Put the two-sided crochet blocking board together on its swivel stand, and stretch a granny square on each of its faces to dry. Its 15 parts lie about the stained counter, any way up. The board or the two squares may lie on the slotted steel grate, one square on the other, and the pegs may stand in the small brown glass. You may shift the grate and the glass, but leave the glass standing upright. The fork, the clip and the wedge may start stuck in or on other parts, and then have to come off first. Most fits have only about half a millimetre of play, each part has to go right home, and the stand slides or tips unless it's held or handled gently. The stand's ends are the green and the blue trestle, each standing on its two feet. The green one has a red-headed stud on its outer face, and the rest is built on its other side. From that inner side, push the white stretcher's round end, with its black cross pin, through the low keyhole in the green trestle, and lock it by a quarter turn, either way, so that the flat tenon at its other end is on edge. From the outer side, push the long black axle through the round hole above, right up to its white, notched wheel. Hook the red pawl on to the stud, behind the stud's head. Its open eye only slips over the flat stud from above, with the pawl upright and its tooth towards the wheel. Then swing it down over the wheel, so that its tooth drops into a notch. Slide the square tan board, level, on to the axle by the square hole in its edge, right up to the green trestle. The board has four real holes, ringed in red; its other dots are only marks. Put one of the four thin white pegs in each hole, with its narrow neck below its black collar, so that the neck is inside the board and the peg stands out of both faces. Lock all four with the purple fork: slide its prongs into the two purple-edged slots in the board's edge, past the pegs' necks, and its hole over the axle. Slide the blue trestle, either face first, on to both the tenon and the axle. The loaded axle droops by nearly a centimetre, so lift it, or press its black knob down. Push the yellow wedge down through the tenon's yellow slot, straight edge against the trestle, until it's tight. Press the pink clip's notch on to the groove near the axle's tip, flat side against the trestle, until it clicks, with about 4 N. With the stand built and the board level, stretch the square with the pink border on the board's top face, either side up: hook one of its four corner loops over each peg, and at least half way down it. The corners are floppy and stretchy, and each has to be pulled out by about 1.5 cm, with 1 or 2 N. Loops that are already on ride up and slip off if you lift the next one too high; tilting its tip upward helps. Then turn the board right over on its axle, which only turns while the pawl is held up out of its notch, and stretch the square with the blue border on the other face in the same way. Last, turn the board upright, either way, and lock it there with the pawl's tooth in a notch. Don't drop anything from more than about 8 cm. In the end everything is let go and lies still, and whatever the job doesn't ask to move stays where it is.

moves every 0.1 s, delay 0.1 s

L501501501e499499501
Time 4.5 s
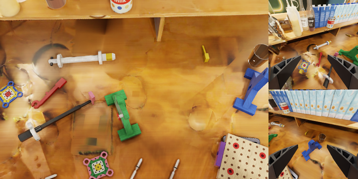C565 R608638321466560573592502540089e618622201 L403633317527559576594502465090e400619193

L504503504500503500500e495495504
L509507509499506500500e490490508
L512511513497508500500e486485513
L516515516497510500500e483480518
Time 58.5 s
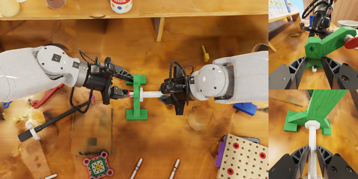C565 R521691333452585521498475597020e592574290 L498675332585552502502500400043e410587281

R498500499482500500490
R498500500483499500490
R498500500490499500490
R498500500
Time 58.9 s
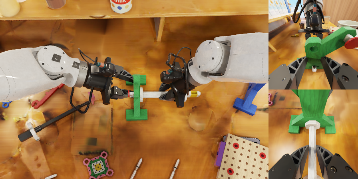C565 R521691332452588500498499600020e588575293 L498675332585552502502500400043e410587281

R498500500
R498500500
R498500500
R498500499
R498500499
R498500499
R498500499500500501521
R498500500500500501521
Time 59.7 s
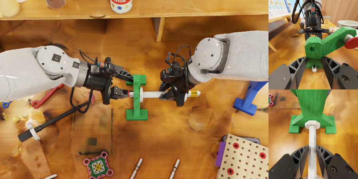C565 R521691332452588498497501600020e587575293 L498675332585552502502500400043e410587281

R498500499500500501517
R499499500
hold
hold
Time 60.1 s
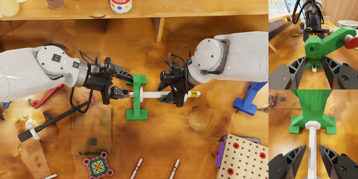C565 R521691332452587498497501600039e587576293 L498675332585552502502500400043e410587281

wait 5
L500500500500500500521
L500500500500500500521
L500500500500500500519
hold
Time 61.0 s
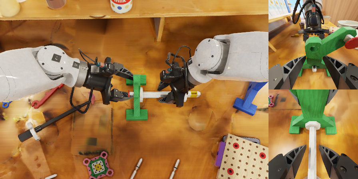C565 R521691332451587498497500600039e587576293 L498675332585552502502500400062e410587281

hold
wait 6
L491495500
L481489500
L475486500
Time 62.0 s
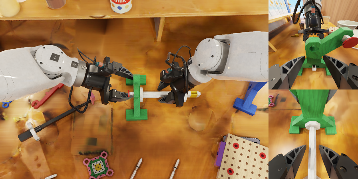C565 R521691332451587498497500600039e587576293 L496674332585552502502500400064e409587280

L476486499
L483486499500500500465
L489485500500500500465
L496490500500500500477
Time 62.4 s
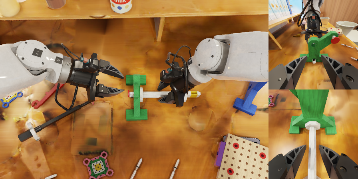C565 R521691332451587498497500600039e587576293 L488668332585552502502500400043e405584275

L498497500500500500495
hold
hold
L496502499500499501500e498498498
L486506499499495504500e495493494
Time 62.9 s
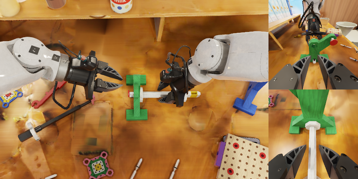C565 R521691332451587498497500600039e587576293 L487667332585552502502500400029e404582274

L472511498498491507500e491487488
L460514496498487510500e488482482
L450517494497483512500e486479476
L446517489497482512500e485480472
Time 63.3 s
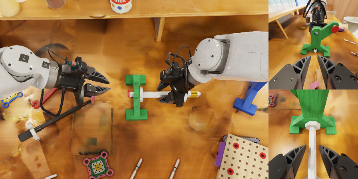C565 R521691332451587498497500600039e587576293 L475673331577562513518498402029e401578269

L446517484497481511500e485482469
L450516480497481510500e486485469
L458514478497483508500e487489470
L469511479497486506500e489493474
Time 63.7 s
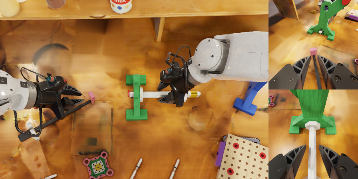C565 R521691332451587498497500600039e587576293 L453681325560574528544498410029e395571258

L479508482498489504500e492496479
L489503488499494502500e495498487
L497500495e498499494
hold
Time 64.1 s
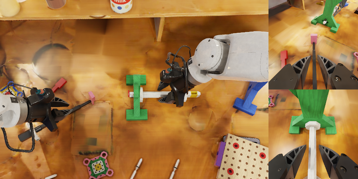C565 R521691332451587498497500600039e588576293 L445684318552578533555498417029e392569251

hold
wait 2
R507487501
R514474501
R514464505501501499506
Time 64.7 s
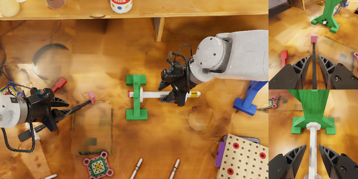C565 R521689332451587498497501600039e588575292 L445684318552578533555499417029e392569251

R509462505500501499507
R497454508
R490450511
R483445514
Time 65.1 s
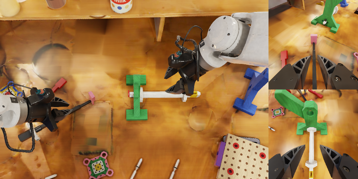C565 R524670334452588498498502600045e592564287 L445684318552578533555499417029e392569251

R482446515
R482445515
R482445515
R482445516502499499500
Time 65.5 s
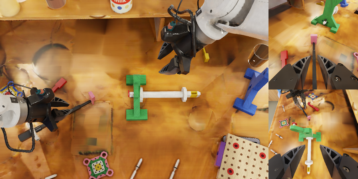C565 R517648339452587497498502600045e588555284 L445684318552578533555499417029e392569251

R482446516
R483452514503498499500
R485459512505497499500
R486469509508496498500
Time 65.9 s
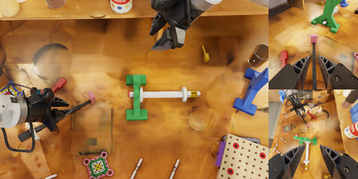C565 R510628344453588499496499600045e582548282 L445684318552578533555499417029e392569251

R488476507511495497500
R490487504513492496500
R490494502515490496500
R491499500515490495500
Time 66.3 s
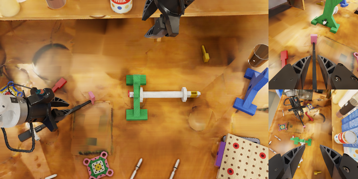C565 R506620347456589509486483598045e578543279 L445684318552578533555499417029e392569251

R491500499516490495500
R491501498516490495500
R492501498516490495500
R492500498516489495500
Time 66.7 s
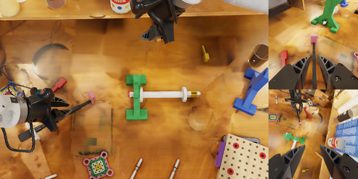C565 R502619347460588524471462588045e578539275 L445684318552578533555499417029e392569251

R492501498516489495500
R493502499515490495500
R493502499515491495500
R496502499509494497500
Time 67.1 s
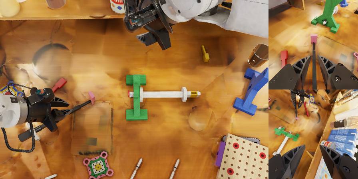C565 R499619348460583539456446572045e577535271 L445684318552578533555499417029e392569251

R497502499508494497500
R497501502511494497500
R496501499510494497500
R497502499509494497500
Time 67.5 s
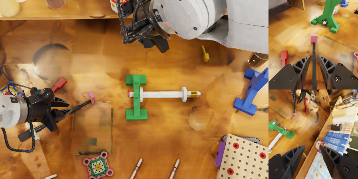C565 R497619348460579546449439560045e576534270 L445684318552578533555499417029e392569251

R497501500509494497500
R497502500509495496500
R497501500507496497500
R497502500507495497500
